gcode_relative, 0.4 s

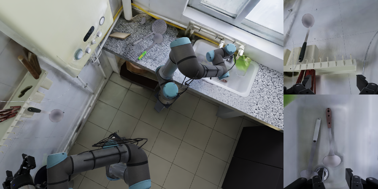R -94 -775 258, 0 0 -100, -34 94 0, 46. L 223 561 893, 82 7 -57, -9 100 0, 88. Camera -74 72 1764, 15 -14 -98, -70 -72 0

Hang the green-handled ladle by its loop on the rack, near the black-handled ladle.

T1 G91 G1 X70.2 Y32.1 Z27.8 A-0.1 B-0.1 C-23.9 S38.3
